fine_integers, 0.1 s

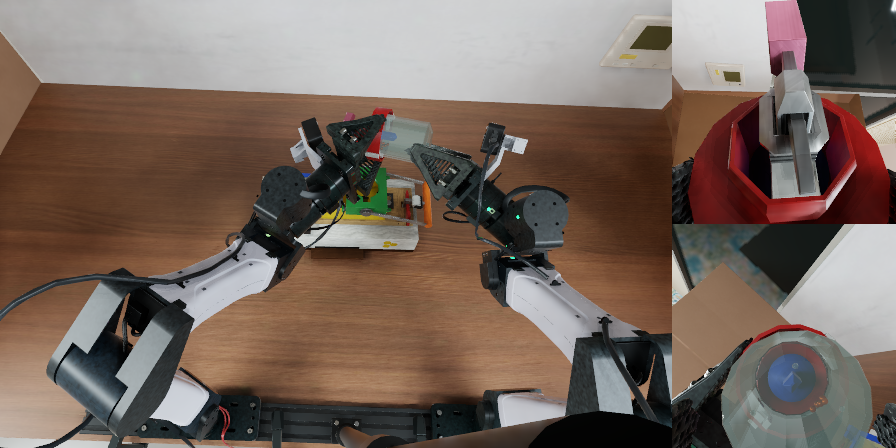R 358 -96 315, 60 77 20, 62 -28 -74, 85. L 382 -26 309, 70 -70 17, -6 17 98, 80. Camera -32 33 836, 45 0 -89, 3 -100 2
35822,-9645,31496,-14642,-457,-11441,8505,38223,-2643,30899,12976,6012,5844,7998

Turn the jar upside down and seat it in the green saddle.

36801,-9334,31580,-14603,-230,-11638,8598,38223,-2643,30895,12977,6012,5845,6890
